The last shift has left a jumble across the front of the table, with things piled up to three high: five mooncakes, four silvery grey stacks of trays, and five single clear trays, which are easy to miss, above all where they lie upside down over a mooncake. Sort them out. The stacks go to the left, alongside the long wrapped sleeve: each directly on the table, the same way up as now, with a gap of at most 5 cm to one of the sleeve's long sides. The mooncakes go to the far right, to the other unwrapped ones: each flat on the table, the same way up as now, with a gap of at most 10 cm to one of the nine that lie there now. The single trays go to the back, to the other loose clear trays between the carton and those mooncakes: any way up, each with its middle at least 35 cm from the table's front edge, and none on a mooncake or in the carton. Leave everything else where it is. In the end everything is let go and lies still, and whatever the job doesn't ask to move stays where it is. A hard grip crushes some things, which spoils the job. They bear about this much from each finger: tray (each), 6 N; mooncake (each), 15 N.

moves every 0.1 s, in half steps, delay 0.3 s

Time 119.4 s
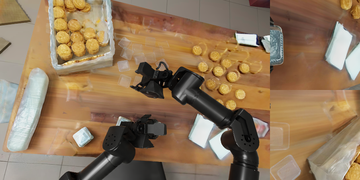C574 R542715310440578520532500595077e625643238 L574718247573568498497500400060e481680182

L331528640498428500500e454472496
L287526648498418502500e449468493
L248518642500412502500e447464490
L224508621500410502500e447464488
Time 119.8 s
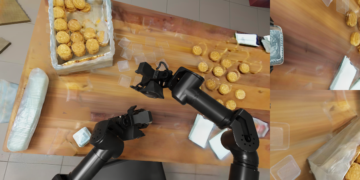C574 R542715310440578520532500595077e625643238 L557722265572567519528498404060e476677181

L215502589499412504500e450464485
L227494556499418504500e456466486
L262488529500430502500e464472485
L313488510500446502500e473478488
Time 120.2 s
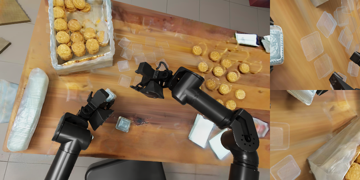C574 R542715310440578520532500595077e625643238 L505726291546568558579498439060e466670179

L389492500500468502500e483486492
L456496498500488500500e492494497
L492500499
hold
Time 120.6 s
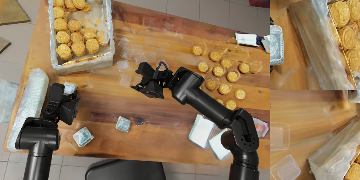C574 R542715310440578520532500595077e625643238 L462724297515568572598500480060e459665176

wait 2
L485518504
L475538509
L473546506
L479544503
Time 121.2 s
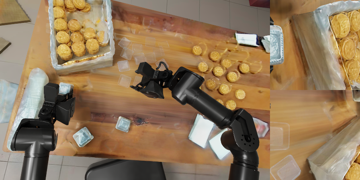C574 R542715310440578520532500595077e625643238 L458724297513568572598500482060e459664177

L488538500
L494534499
L498524500
L498516498
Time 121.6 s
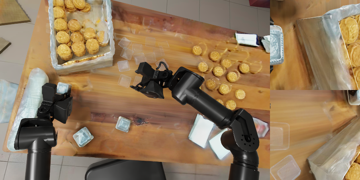C574 R542715310440578520532500595077e625643238 L455732299513568572598500483060e464666180

L498508498500500502514
L500504500500500502510
L500500500500500500506
hold
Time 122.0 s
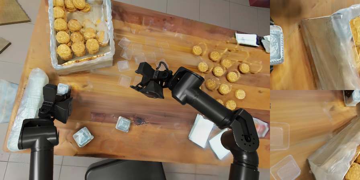C574 R542715310440578520532500595077e625643238 L454736298513568572599500483062e467667181

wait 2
L499478490
L497458479
L498432471
L505420466
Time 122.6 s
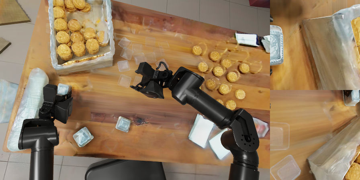C574 R542715310440578520532500595077e625643238 L454736298512568572599500483070e465667180

L503416464502502500513
L503416466502502500513
L506446483502502500510
L504478499
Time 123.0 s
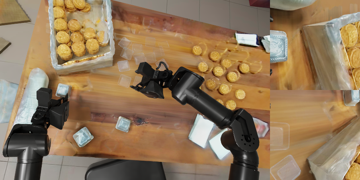C574 R542715310440578520532500595077e625643238 L452724291512569571599500484071e453665171

L504500501
hold
hold
L514496504502502500500e500500500
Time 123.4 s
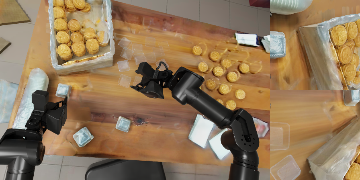C574 R542715310440578520532500595077e625643238 L452715288512568572599500483082e448662167

L547486513506506501500e501496504
L594470519510510501500e505488511
L639460520510514501500e506482515
L673460506510518499500e509478520
L690468485508520499500e507474519
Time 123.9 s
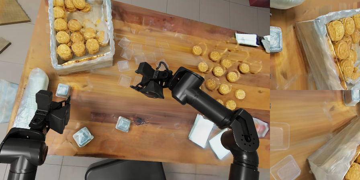C574 R542715310440578520532500595077e625643238 L458713289513566574598501482083e448661167

L694486455500518498500e509472520
L690506426494514499500e509470521
L668526399488512502500e509468520
L638544378479510503500e508468515
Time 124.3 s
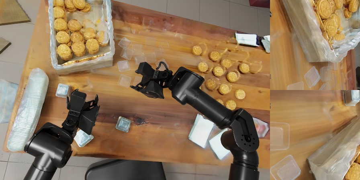C574 R542715310440578520532500595077e625643238 L492706289521562576596501472083e449657171

L601554369475504507500e506470513
L569556368474502510500e507472511
L543552381476500513500e505476509
L523540406480500511500e505482507
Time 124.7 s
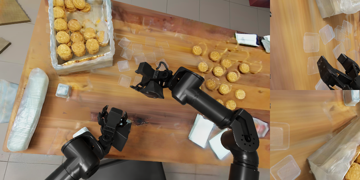C574 R542715310440578520532500595077e625643238 L524712268525570567595498467083e451651174

L510524443487500506500e501488504
L503508478e500494500
hold
hold
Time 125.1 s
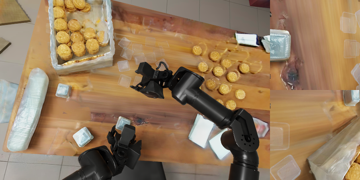C574 R542715310440578520532500595077e625643238 L532721247519581555595500468083e452647176

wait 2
L502524514
L506552529
L501546522
L501544522
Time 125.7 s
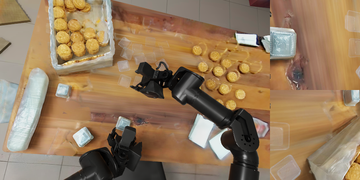C574 R542715310440578520532500595077e625643238 L532722246519582554595500468083e453647176

L505550533
L504550529500500502495
L501540524500500502495
L500520514500500500495
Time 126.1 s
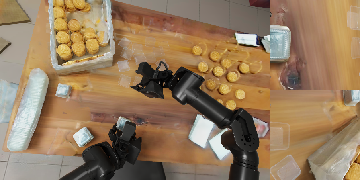C574 R542715310440578520532500595077e625643238 L534731251519582555595500468083e457651179

L497508504500500500495
L498502502500500500495
L498502502500498500495
L498502502500498500495
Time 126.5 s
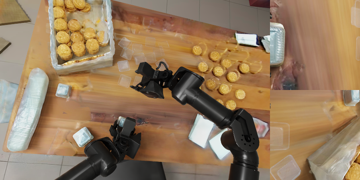C574 R542715310440578520532500595077e625643238 L535737254519582554595500467078e461654182

L498502500500500500495
L498500502500500500495
L498500502500500500495
L500500500500500500495
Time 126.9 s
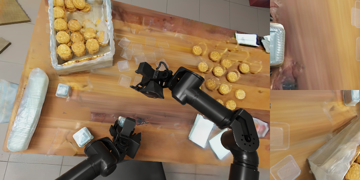C574 R542715310440578520532500595077e625643238 L535738255519582554595500468072e461654182

L500500500500500500495
L500500500500500500495
L500500500500500500495
L500500500500500500495
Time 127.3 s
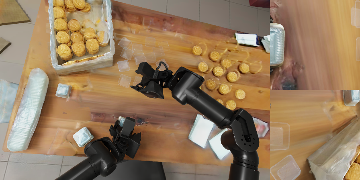C574 R542715310440578520532500595077e625643238 L535738255519582554595500468066e461654182

L500500500500500500495
L500480500500500500508
L498460500
L493436505
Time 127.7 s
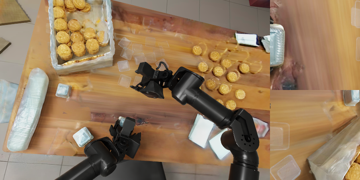C574 R542715310440578520532500595077e625643238 L535738255519582554595500468064e461654182

L487426506
L476426511
L468430512
L480458509
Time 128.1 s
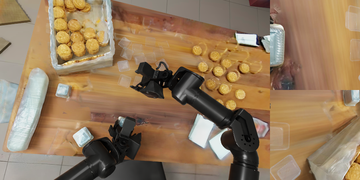C574 R542715310440578520532500595077e625643238 L533730255518582554595500468064e459650181

L497484506
L504500499
hold
hold
